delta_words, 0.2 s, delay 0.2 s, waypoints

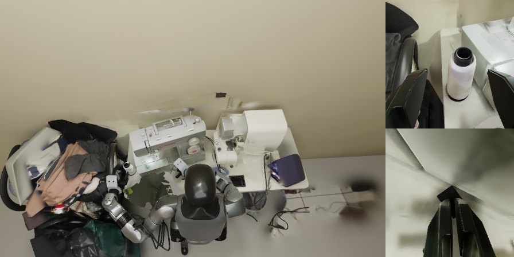R -54 1169 371, -41 82 40, 70 1 71, 4. L -357 1044 314, 6 33 94, 100 -2 -6, 60. Camera 1182, 1 87 49, 100 -2 0

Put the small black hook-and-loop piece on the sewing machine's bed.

R right 5 down 5 near 20 tipright 1 close 1 L right 0 tipaway 0 open 1
